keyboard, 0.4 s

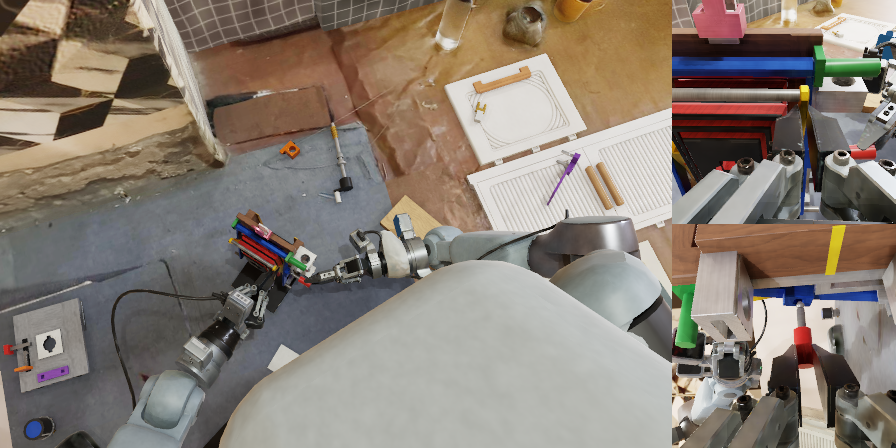R -54 1043 190, -97 -2 -25, -1 100 -3, 11. L -118 982 200, 52 30 80, 84 0 -54, 5. Camera 1202, 0 96 29, 100 0 0

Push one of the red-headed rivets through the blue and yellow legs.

R> a2 x11 L> x5
